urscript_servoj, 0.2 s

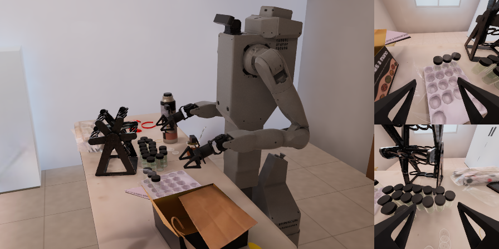R joints 33 -3 -1 127 -5 -27 0, 431 -234 173, 92 2 -38, 1 -100 -3, 89. L joints -29 7 4 -124 6 28 5, 457 242 161, 91 -10 -39, -11 -99 1, 86. Camera 987 1686 914, -33 -88 -34, -93 36 0
servoj([0.5689, -0.0571, -0.0227, 2.2173, -0.0865, -0.4656, 0.0056]) # right
rq_move(2) # right
servoj([-0.5111, 0.1292, 0.0668, -2.1561, 0.1129, 0.4820, 0.0912]) # left
rq_move(12) # left

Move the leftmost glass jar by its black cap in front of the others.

servoj([0.6129, -0.0877, -0.0006, 2.2329, -0.0771, -0.4794, 0.0306]) # right
servoj([-0.4347, 0.2385, 0.0724, -2.0859, 0.1468, 0.5111, 0.2090]) # left
rq_move(27) # left
